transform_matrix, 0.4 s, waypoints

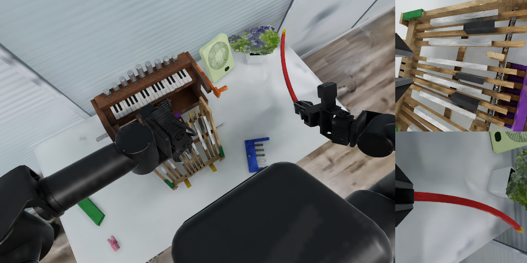R 255 -494 85, 68 -19 -71, -21 -98 7, 20. L 315 -6 150, -17 -3 -98, 22 -97 -1, 28. Camera 163 28 848, 26 -16 -95, -52 -85 0
right matrix: 0.704 -0.212 0.678 0.255 -0.106 -0.975 -0.195 -0.494 0.702 0.065 -0.709 0.085; gripper: 0.020
left matrix: 0.959 0.225 -0.172 0.315 0.224 -0.974 -0.026 -0.006 -0.173 -0.013 -0.985 0.150; gripper: 0.028

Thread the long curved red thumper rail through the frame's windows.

right matrix: 0.691 -0.125 0.712 0.263 0.028 -0.980 -0.199 -0.520 0.722 0.158 -0.673 0.131; gripper: 0.000
left matrix: 0.901 0.349 -0.259 0.304 0.338 -0.937 -0.089 0.017 -0.274 -0.007 -0.962 0.150; gripper: 0.029
